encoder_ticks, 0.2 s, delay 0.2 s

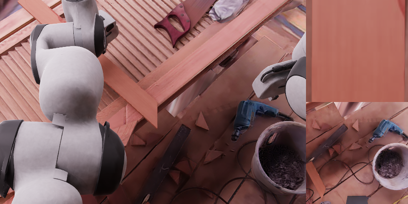R joints 0 -38 0 -158 1 120 45, 335 -301 315, 1 0 -100, 0 -100 0, 78. L joints -28 63 17 -66 -19 127 7, 725 85 35, 0 1 -100, 49 -87 -1, 62. Camera 96 75 944, 42 -12 -90, -28 -96 0
2046,1610,2053,253,2055,3416,2560,78,1727,2770,2245,1297,1834,3492,2128,62

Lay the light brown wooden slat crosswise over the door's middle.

2046,1610,2053,253,2055,3416,2560,78,1728,2771,2245,1296,1831,3494,2130,78
